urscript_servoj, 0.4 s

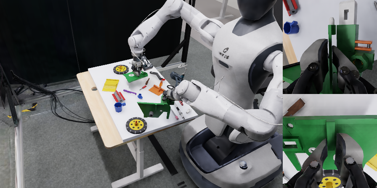R joints -130 32 83 -83 -82 -42 -26, 360 -507 83, 5 15 -99, 97 21 8, 10. L joints 33 -67 -14 -100 67 -39 -26, 361 -120 173, 6 -74 -67, -79 37 -48, 4. Camera 880 695 971, -32 -71 -63, -91 41 0
servoj([-2.2665, 0.5529, 1.4562, -1.4573, -1.4249, -0.7261, -0.4617]) # right
rq_move(235) # right
servoj([0.5827, -1.1608, -0.2462, -1.7480, 1.1676, -0.6871, -0.4535]) # left
rq_move(247) # left

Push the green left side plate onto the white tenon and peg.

servoj([-2.0869, 0.5464, 1.3335, -1.5272, -1.2425, -0.7385, -0.5838]) # right
rq_move(255) # right
rq_move(255) # left
